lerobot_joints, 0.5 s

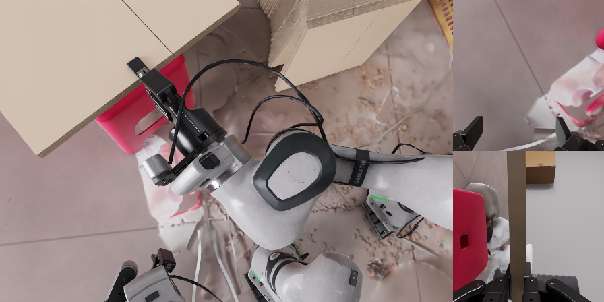R joints 67 28 -16 -82 -98 141 23, 589 384 505, 97 24 -9, 9 2 100, 16. L joints 37 -41 15 -160 14 134 1, 241 568 300, 17 21 -96, 64 -77 -6, 89. Camera 403 399 921, 1 -19 -98, -45 -88 17
{"right_j1.pos": 67.2, "right_j2.pos": 28.2, "right_j3.pos": -16.1, "right_j4.pos": -81.5, "right_j5.pos": -97.7, "right_j6.pos": 141.4, "right_j7.pos": 22.8, "right_grip.pos": 18, "left_j1.pos": 37.4, "left_j2.pos": -41.1, "left_j3.pos": 14.7, "left_j4.pos": -159.8, "left_j5.pos": 14.5, "left_j6.pos": 134.2, "left_j7.pos": 1.0, "left_grip.pos": 99}

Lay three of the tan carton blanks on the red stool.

{"right_j1.pos": 67.7, "right_j2.pos": 29.4, "right_j3.pos": -16.5, "right_j4.pos": -83.1, "right_j5.pos": -100.0, "right_j6.pos": 140.8, "right_j7.pos": 26.7, "right_grip.pos": 0, "left_j1.pos": 37.4, "left_j2.pos": -41.1, "left_j3.pos": 14.7, "left_j4.pos": -159.8, "left_j5.pos": 14.5, "left_j6.pos": 134.2, "left_j7.pos": 1.0, "left_grip.pos": 99}
